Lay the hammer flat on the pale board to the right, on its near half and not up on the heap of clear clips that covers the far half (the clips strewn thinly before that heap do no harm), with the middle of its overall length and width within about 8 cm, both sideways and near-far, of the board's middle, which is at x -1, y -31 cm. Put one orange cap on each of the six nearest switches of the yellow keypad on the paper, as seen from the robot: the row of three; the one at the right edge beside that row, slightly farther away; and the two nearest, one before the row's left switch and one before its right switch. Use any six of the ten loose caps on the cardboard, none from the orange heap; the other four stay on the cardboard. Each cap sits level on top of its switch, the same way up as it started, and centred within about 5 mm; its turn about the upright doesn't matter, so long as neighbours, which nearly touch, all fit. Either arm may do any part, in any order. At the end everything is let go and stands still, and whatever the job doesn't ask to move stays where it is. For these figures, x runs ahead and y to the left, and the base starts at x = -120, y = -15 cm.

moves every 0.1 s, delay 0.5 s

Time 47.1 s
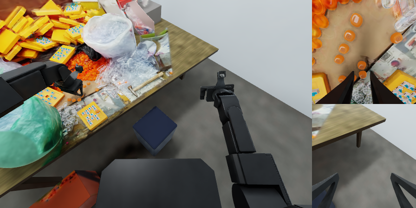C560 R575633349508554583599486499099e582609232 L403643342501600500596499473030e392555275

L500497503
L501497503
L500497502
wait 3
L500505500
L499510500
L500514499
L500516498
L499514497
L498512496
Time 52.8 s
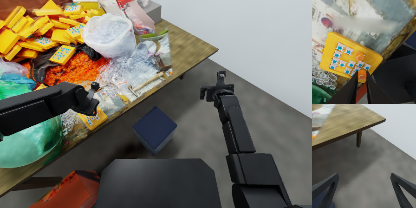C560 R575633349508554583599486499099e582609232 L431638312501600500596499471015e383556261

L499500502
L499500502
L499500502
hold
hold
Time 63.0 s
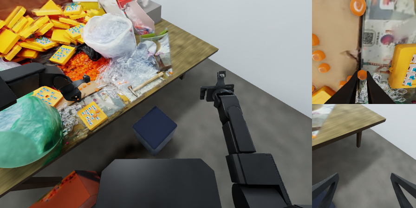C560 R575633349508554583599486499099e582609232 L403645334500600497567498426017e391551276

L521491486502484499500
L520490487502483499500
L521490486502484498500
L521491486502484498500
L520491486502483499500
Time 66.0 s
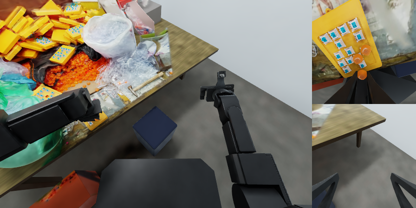C560 R575633349508554583599486499099e582609232 L435641307500600499593500538017e389568259

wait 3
L499501502
L499503503
L499506502
L500507501
L500507499
L500506499
L500504498
L499504496
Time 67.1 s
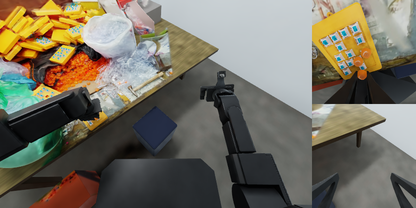C560 R575633349508554583599486499099e582609232 L434642308500600500592500538017e389568259

L499503496
L499503496
L499503496
L499503496
L499503496
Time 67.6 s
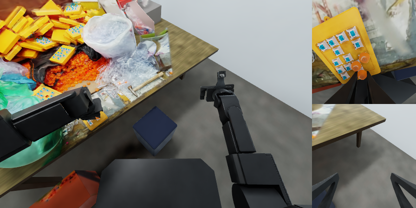C560 R575633349508554583599486499099e582609232 L434643310500600501592499539017e390569259

L499502497
L499501498
hold
hold
L499500499500500500514
L499500500500500500514
L500500500500500500510
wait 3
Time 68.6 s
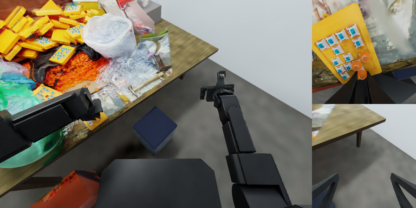C560 R575633349508554583599486499099e582609232 L434643309500600500592499539019e390570259

L500498501
L500496500
L501493501
L501490502
L497481507502503500500
L492473511503505500500
L481477523505509501500
L476487529506512501500
L470495528505510502500
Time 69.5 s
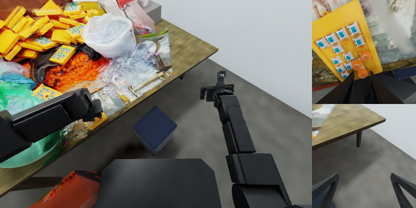C560 R575633349508554583599486499099e582609232 L434643308501600499592500539030e389569259

L463498529504509503500
L462497530504510503500
L462497531505509504500
L462497530505509504500
L463498529504509503500
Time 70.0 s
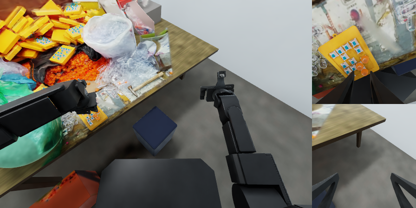C560 R575633349508554583599486499099e582609232 L430637315504600504597495525030e385562259

L461497530505509503500
L460497530505509503500
L459497529504508504500
L460497530504508504500
L475497520503504502500
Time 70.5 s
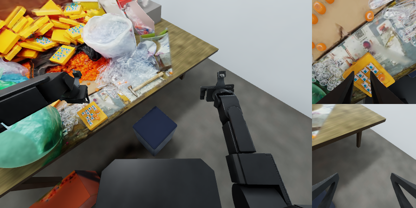C560 R575633349508554583599486499099e582609232 L417637328505599510600495503030e383557261

L481501518502503502500
L488504518502507501500
L483503522503505502500
L483500519503504502500
L485501514501503501500
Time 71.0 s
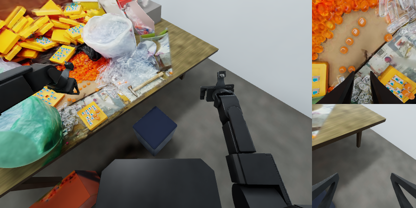C560 R575633349508554583599486499099e582609232 L401636340505598517599497484030e383553265

L492500510
L497502508
L501503506
L503505505
L503506505
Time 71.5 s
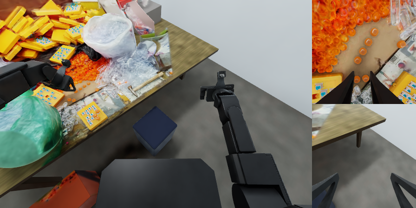C560 R575633349508554583599486499099e582609232 L395638346507598520597498474030e386552269

L502506504
L501507503
L501504502
L502502502
L502501502
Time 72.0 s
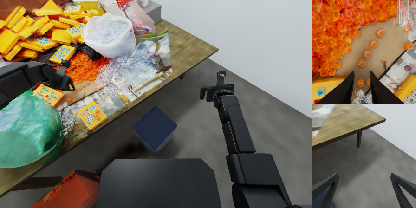C560 R575633349508554583599486499099e582609232 L393641348507598520597498475030e388553272

L502501502
L502501502
L503500502
L503499503
L502498503
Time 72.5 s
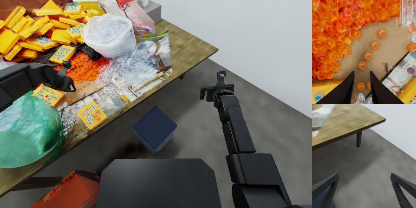C560 R575633349508554583599486499099e582609232 L393642348507598520597498475030e389554273

L501498503
L500498503
L500499502
hold
hold
hold
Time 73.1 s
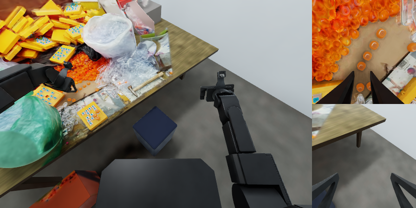C560 R575633349508554583599486499099e582609232 L393643348507598520597499474030e390554273

L499505500
L498509501
L499512500
L498512500
L498510499
L497508498
L498505498
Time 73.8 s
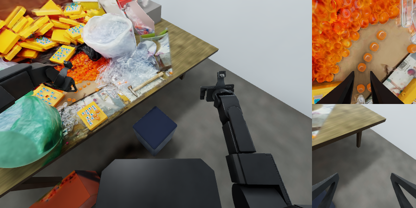C560 R575633349508554583599486499099e582609232 L393644349507598520596499473030e390554274

L499504498
L500503498
L500503498
L500503498500500501495
L500503498500500501495
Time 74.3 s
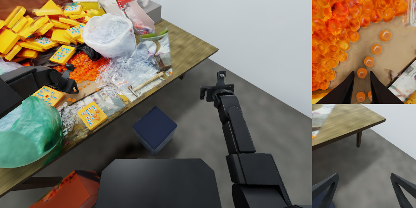C560 R575633349508554583599486499099e582609232 L393648350507598520596499474030e393556276

L502503498500501500492
L502503497500501499492
L502503497499501499492
L501502498499500500492
L501501499500500500493
L502501499500501499495
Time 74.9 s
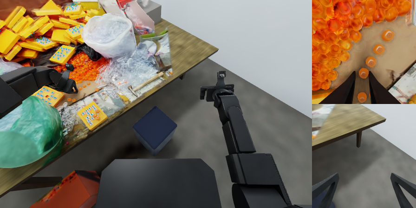C560 R575633349508554583599486499099e582609232 L393648350506598521597500474024e393556276

L501501499500500500495
L500499499500500500506
L501496499
L500492499
L501489500
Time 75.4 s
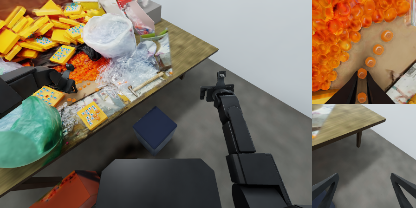C560 R575633349508554583599486499099e582609232 L393648350506598521596500473016e393556276

L497479499
L495470498
L505471490502504500500
L517476482502509499500
L524483476501510498500
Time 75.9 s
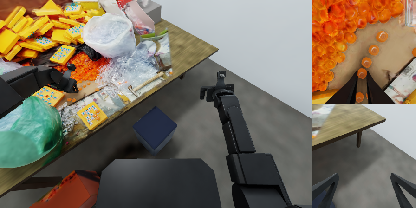C560 R575633349508554583599486499099e582609232 L395647350507598520596499472016e392556276

L525492471501510499500
L525494470501511499500
L525495469500511499500
L524495469500511500500
L524496467500511500500
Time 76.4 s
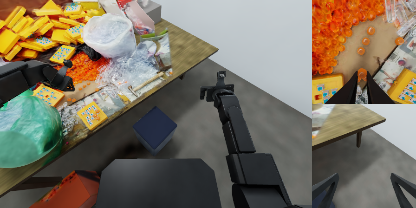C560 R575633349508554583599486499099e582609232 L397637344507598519594500467016e385551269

L524497466500511500500
L523497467500511500500
L524497466500511499500
L523497467500511500500
L514497477500507500500
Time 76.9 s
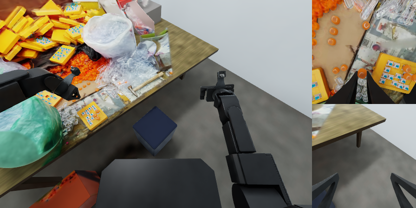C560 R575633349508554583599486499099e582609232 L410635331511598518587499451016e380549260

L512499481500506500500
L510501482500505500500
L511503478499506500500
L509503481500505500500
L506501485500504500500
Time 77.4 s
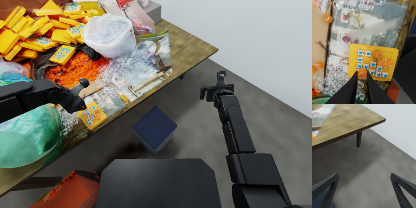C560 R575633349508554583599486499099e582609232 L421635317514598516577499437016e377547255

L501500490
L497503494
L496506496
L495509496
L496509497
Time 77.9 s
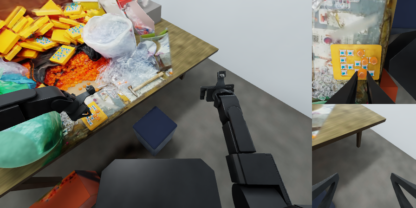C560 R575633349508554583599486499099e582609232 L428636310516597515571499430016e376547253

L494510499
L496510499
L498508498
L497505498
L497504499
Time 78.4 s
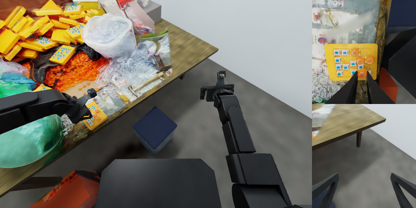C560 R575633349508554583599486499099e582609232 L428637309517597515570499429016e376548253

L497503499
L497503499
L497503499
L497503499
L499501500
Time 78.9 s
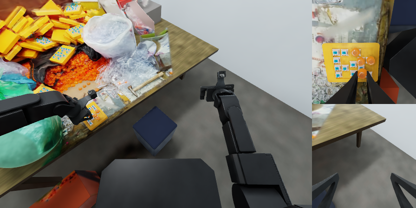C560 R575633349508554583599486499099e582609232 L428639309516598515570499429016e377549253

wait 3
L500502501
L500504500
L500507500
L500508499
L499506499
L499505499
L499505499
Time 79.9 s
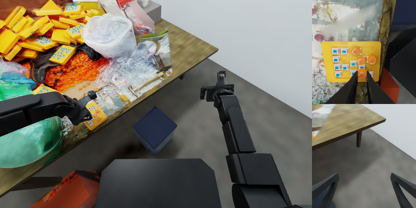C560 R575633349508554583599486499099e582609232 L427640308516598515571500429016e377549253

L500504499
L500503498
L500502498
L500501498
L500501498
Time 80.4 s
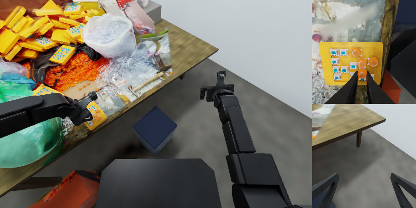C560 R575633349508554583599486499099e582609232 L427642309516598515571500430016e377550254

hold
L500501499500500500515
L500501499500500500515
L500500499500500500511
hold
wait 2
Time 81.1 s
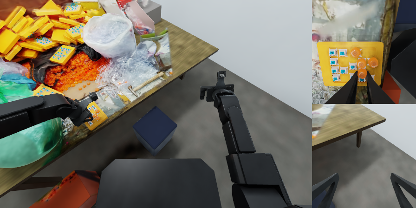C560 R575633349508554583599486499099e582609232 L427643308516598515571500429018e377550254

hold
L500498500
L499496500
L500493501
L501490501
L498481506501499499500
L494474512501497500500
L485477526502493500500
L483481541504491499500
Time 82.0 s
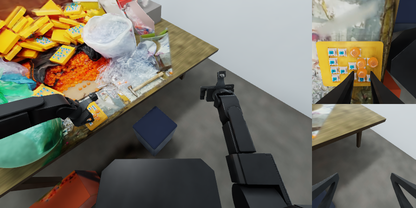C560 R575633349508554583599486499099e582609232 L427643308515598515571499429030e377550254

L477489544504490501500
L476494543503489501500
L480494542503489500500
L479493543503488500500
L478492544503488500500
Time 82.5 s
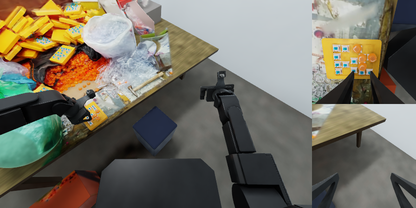C560 R575633349508554583599486499099e582609232 L425638309515598512574497433030e377548254

L477492544502489500500
L478492543502489499500
L477492543503488500500
L475492542503487500500
L478492541502488500500
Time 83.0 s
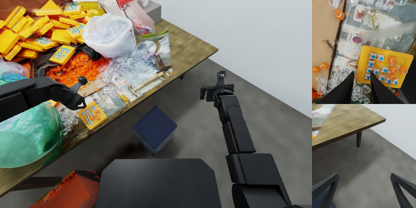C560 R575633349508554583599486499099e582609232 L415638325511598516584499446030e379549259

L480494538502490500500
L484496533503491499500
L485497527502492499500
L487496523502493500500
L490494522503494500500
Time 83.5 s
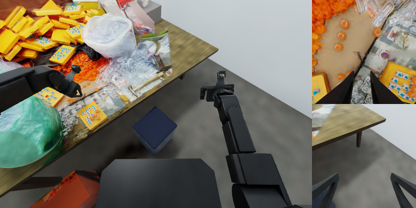C560 R575633349508554583599486499099e582609232 L405639340508598517592499461030e384552266

L496492516502497499500
L498495512
L499497511503498499500
L500499510503498499500
L501501508
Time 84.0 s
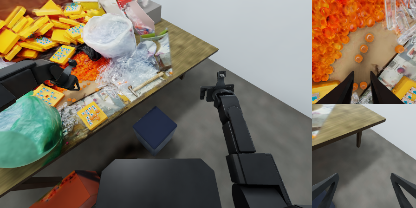C560 R575633349508554583599486499099e582609232 L398641350506598518596500471030e390553274

L500503507
L500502506
L500499505
L500497505
L500496505
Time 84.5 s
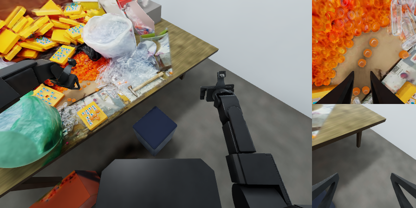C560 R575633349508554583599486499099e582609232 L398642352506598519596499473030e392554276

L500496506
L500495506
L500496506
L500497504
L501497504
L501497504
L500497503
L500498503
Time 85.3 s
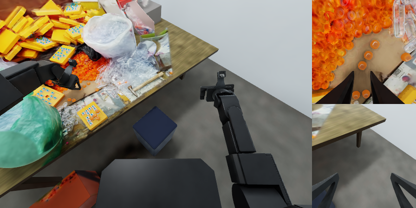C560 R575633349508554583599486499099e582609232 L397643353506598520596499473030e393555277

hold
hold
hold
hold
hold
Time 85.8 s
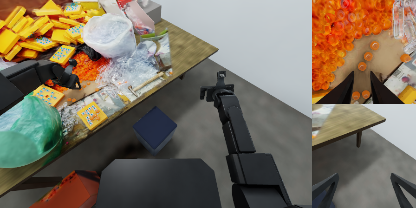C560 R575633349508554583599486499099e582609232 L398643353506598520596499473030e393555277

L500505500
L501509501
L500512500
L500513499
L497511498
L497510496
L497507496
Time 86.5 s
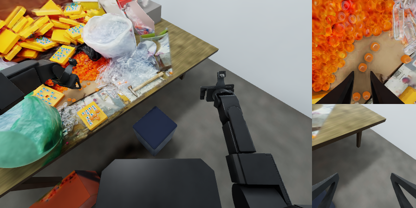C560 R575633349508554583599486499099e582609232 L398644354507598521596499473030e394555278

L498506495
L499505496
L500505496
L500505496498501501495
L500504496498501501495
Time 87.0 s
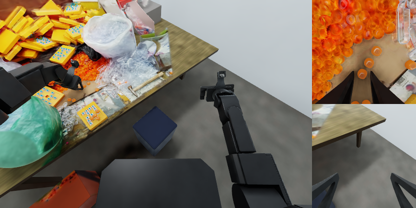C560 R575633349508554583599486499099e582609232 L398647355507597522597499474030e397557280

L499503497499500501492
L501503498499500500492
L502502497499501500492
L502502498499501500492
L502502499500501500492
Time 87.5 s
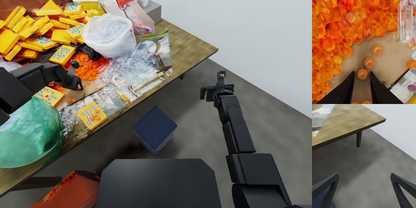C560 R575633349508554583599486499099e582609232 L398648355507597521596499474027e397557280

L501501499500500500493
L502501500500500500495
L501501499500500500506
L501498499
L501496499
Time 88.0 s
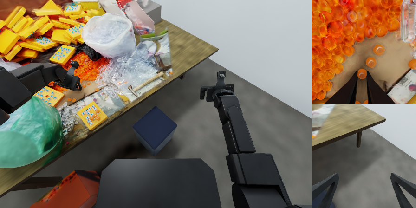C560 R575633349508554583599486499099e582609232 L397648355506598521596500474016e397557281

L500492499
L497490499
L494479498
L492470497
L500471487502504499500
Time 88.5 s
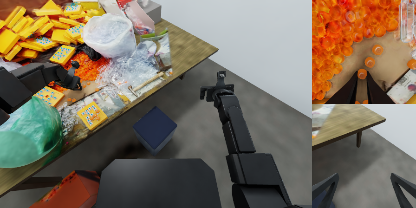C560 R575633349508554583599486499099e582609232 L398648355506598520596500473016e397557280

L510477478503507499500
L515485470501508499500
L518493464500509499500
L518493467501509499500
L517494465501509499500
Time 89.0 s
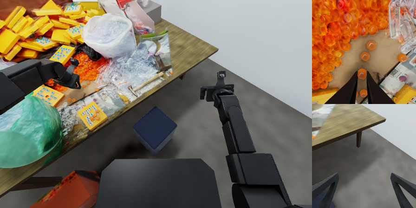C560 R575633349508554583599486499099e582609232 L399641353505598519596500472016e393554277

L509495478501505499500
L508496476500506500500
L510496472501507501500
L512497462500508501500
L507498473499505500500
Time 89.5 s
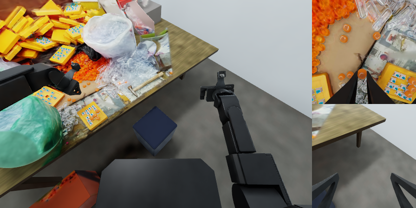C560 R575633349508554583599486499099e582609232 L407636338509598519591499459016e383550265

L509497476500506500500
L511495473501507500500
L513497461500508500500
L506498473500505501500
L507499478500505500500
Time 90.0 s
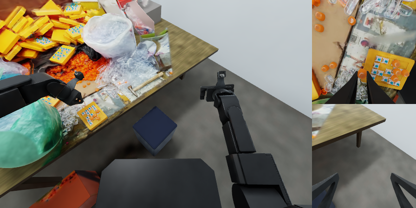C560 R575633349508554583599486499099e582609232 L414636326512598517586499449016e378548257

L506500481500505501500
L505502475499505501500
L503502479500503501500
L502500484500502500500
L499499490
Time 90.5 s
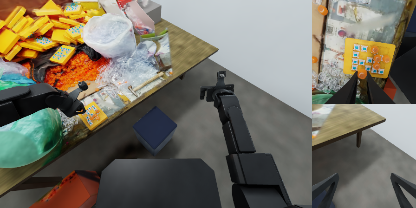C560 R575633349508554583599486499099e582609232 L421635314514598517580499439016e375546252

L496502495
L493505498
L493508497
L493509498
L492510499
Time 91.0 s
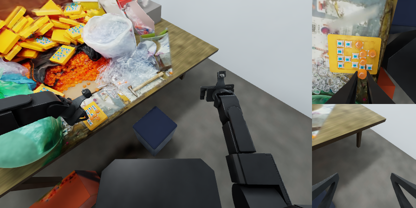C560 R575633349508554583599486499099e582609232 L425636306516598516575499434016e374545250

L493511500
L495508500
L495505500
L494503500
L494503501
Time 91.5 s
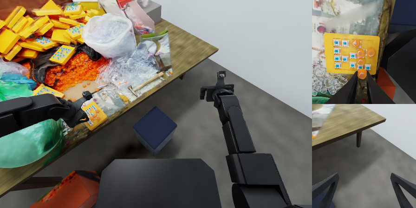C560 R575633349508554583599486499099e582609232 L425638305516597516575499434016e375546250

L494503501
L494502500
L496501500
L498500501
L498500501
L498500501
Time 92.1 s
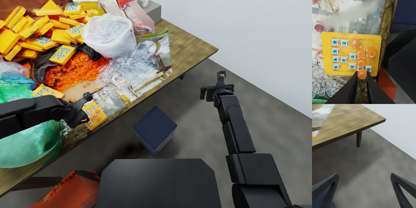C560 R575633349508554583599486499099e582609232 L425640305516597516575499434016e375547250

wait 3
L499502500
L498504501
L498506500
L500508500
L503506500
L504505500
L503504500
L503504499
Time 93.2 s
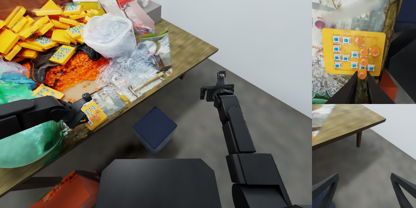C560 R575633349508554583599486499099e582609232 L423641305514598516576500435016e375547250

L503503498
L504503498
L503502499
L503502499
L502502499
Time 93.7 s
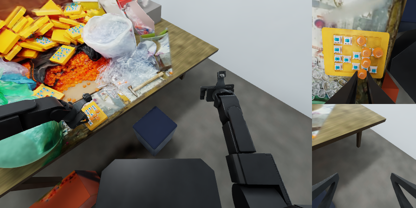C560 R575633349508554583599486499099e582609232 L423643306514598517576500435016e375548251

L502501499
hold
hold
hold
hold
L500499500
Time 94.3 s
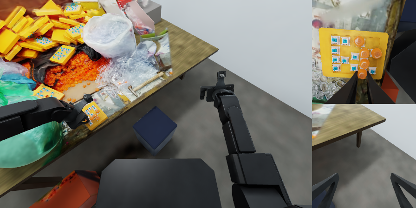C560 R575633349508554583599486499099e582609232 L423643306515598516576499435016e376549251

hold
hold
hold
hold
L500499500500500500515
L500499500500500500515
L500499501500500500511
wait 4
L499497501
